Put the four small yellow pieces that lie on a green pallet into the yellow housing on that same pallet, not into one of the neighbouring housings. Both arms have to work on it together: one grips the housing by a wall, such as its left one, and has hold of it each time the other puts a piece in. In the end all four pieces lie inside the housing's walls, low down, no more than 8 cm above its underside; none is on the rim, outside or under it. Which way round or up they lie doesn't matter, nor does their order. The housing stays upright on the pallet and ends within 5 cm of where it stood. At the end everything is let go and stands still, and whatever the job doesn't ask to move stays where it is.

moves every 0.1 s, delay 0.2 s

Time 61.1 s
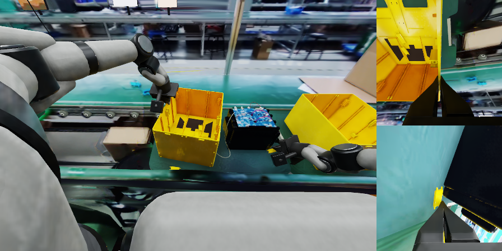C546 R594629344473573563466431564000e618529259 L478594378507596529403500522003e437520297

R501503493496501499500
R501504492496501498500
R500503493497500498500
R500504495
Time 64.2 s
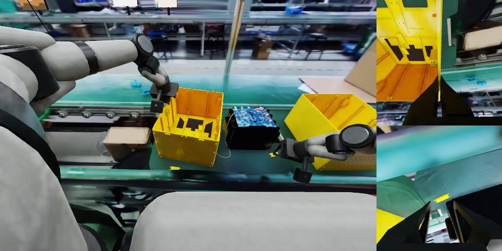C546 R592624331485592538403479513050e617518255 L478594378507596529403500522003e437520297

R497498512501487492500
R499497512501490494500
R500498511501491495500
R499498511501491495500
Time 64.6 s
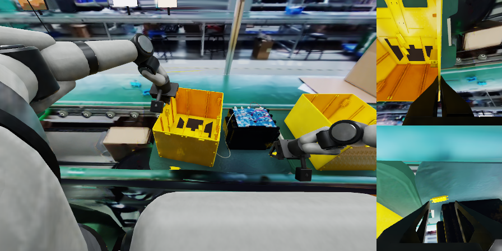C546 R591625333490593535401491494054e617520258 L478594378507596529403500522003e437520297

R498498511501490495500
R497497510502492497500
R498495508502496499500
R498495506
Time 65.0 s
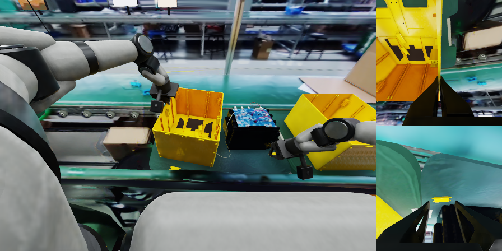C546 R592627334494594534402501482054e617522260 L478594378507596529403500522003e437520297

R497495505
R497495505
R497495505
R497496505
R498498503
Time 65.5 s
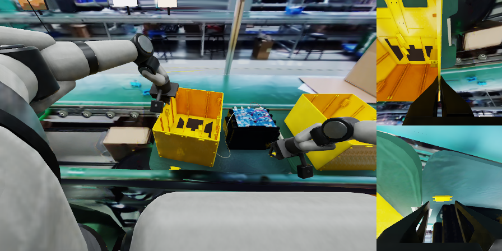C546 R592626335495594534402502480054e617522261 L478594378507596529403500522003e437520297

hold
hold
hold
R501504501
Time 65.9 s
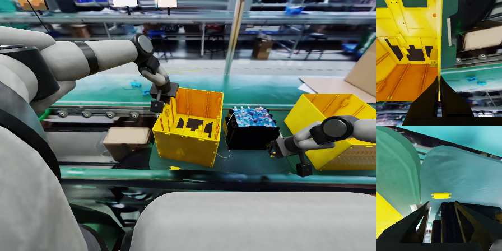C546 R591625336494593535402501479054e617522261 L478594378507596529403500522003e437520297

R501507502500500501500
R501507502
R500507502
R499508501500499501500
R499507501
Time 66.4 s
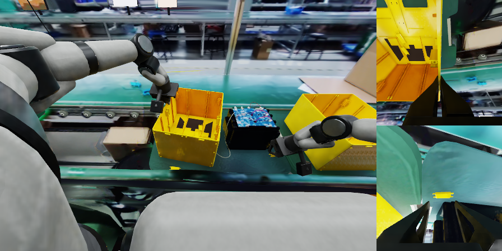C546 R592626337493593535402501479054e617523262 L478594378507596529403500522003e437520297

R499506501
R499506500
R499505500
R500504500
